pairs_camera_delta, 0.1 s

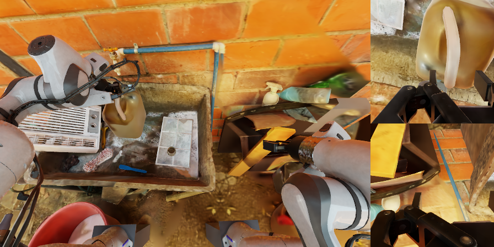R 337 71 600, -5 -3 100, -100 1 -4, 89. L -323 -124 723, 7 19 98, -99 15 4, 56. Camera 950, 5 -46 -89

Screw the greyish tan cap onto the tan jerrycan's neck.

L: position x=+0 y=+5 z=+22 rotation rx=+0.0 ry=-0.3 rz=-0.5 grip=-1
